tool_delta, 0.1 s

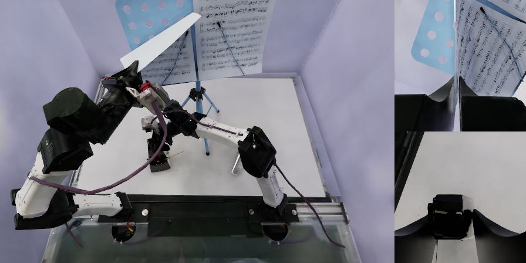R -185 806 410, -85 49 -21, -23 2 97, 46. L -145 360 393, 46 -14 87, 47 87 -11, 2. Camera 957, 0 86 51, 100 0 0

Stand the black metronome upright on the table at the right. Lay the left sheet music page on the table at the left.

R505500496500500500454 L492494493500500500498
